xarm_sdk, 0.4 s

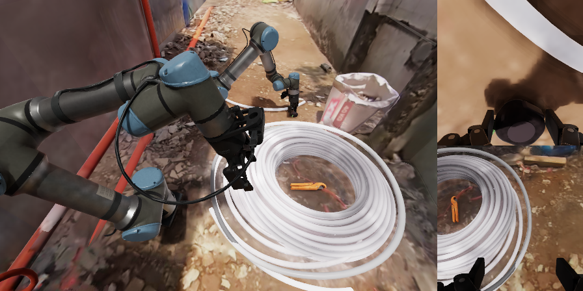R 380 -488 581, 50 2 -86, 3 -100 -1, 88. L 637 617 28, 21 -11 -97, 45 89 0, 66. Camera 372 -802 998, -17 68 -71, 97 24 0
right.set_servo_cartesian([380.0, -488.2, 580.9, -179.6, -30.2, 1.6])
right.set_gripper_position(850)
left.set_servo_cartesian([636.7, 617.3, 28.3, -179.8, 13.9, 153.2])
left.set_gripper_position(638)

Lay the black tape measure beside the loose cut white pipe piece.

left.set_servo_cartesian([633.6, 619.1, 44.6, -179.8, 14.0, 153.2])
left.set_gripper_position(850)
